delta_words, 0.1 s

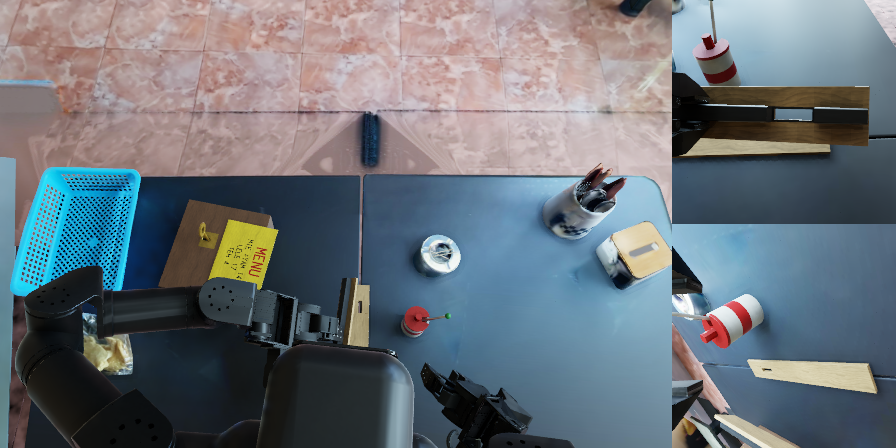R 219 1097 148, -33 68 65, -86 -50 9, 63. L 8 1128 234, 67 74 -3, -74 67 11, 13. Camera 1257, 1 92 40, 100 -1 0

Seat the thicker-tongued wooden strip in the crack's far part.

R right 3 up 31 away 13 ccw 1 tipleft 8 open 1 L right 15 up 12 away 9 tipnear 1 tipright 9 close 13
